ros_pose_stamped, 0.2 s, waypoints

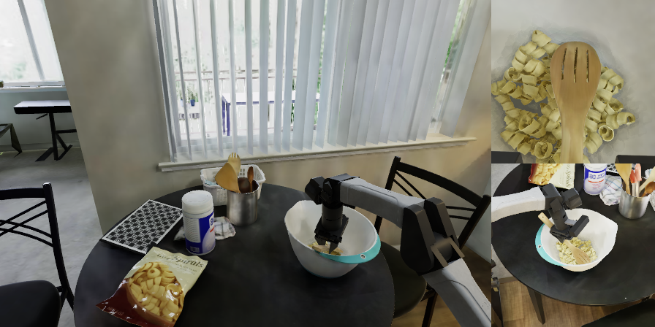R 512 86 108, 25 -25 -94, -76 -65 -3, 17. Camera -103 521 723, 88 -25 -41, -27 -96 0
pose: {position: {x: 0.5119, y: 0.0860, z: 0.1079}, orientation: {x: 0.893, y: -0.413, z: 0.167, w: 0.063}}
gripper: {position: 0.0175}

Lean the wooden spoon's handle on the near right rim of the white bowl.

pose: {position: {x: 0.5121, y: 0.0881, z: 0.1418}, orientation: {x: 0.885, y: -0.416, z: 0.196, w: 0.069}}
gripper: {position: 0.0000}
